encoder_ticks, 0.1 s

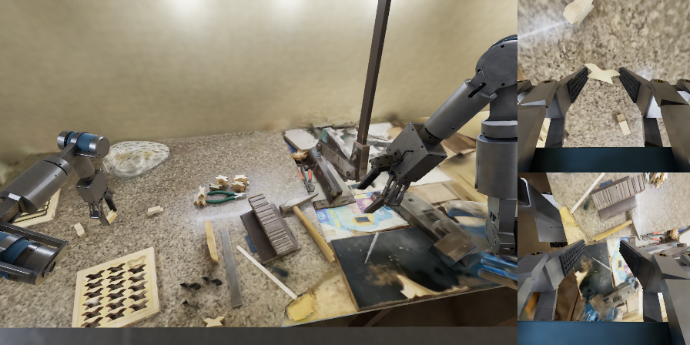R joints 162 -69 -106 -89 58 138 -53, 436 -270 327, 14 19 -97, 99 0 14, 59. L joints -134 -76 113 -48 -17 88 -96, 581 550 49, 2 13 -99, 100 -2 2, 54. Torso joints 304. Base. Camera 50 -4 806, 71 0 -71, 0 -100 0
3890,1258,839,1038,2703,3622,1444,59,521,1179,3331,1502,1850,3046,954,54,304,0,0,2048

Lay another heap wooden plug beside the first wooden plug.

3890,1258,839,1038,2703,3622,1444,60,528,1193,3288,1511,1872,3054,912,13,304,0,0,2048
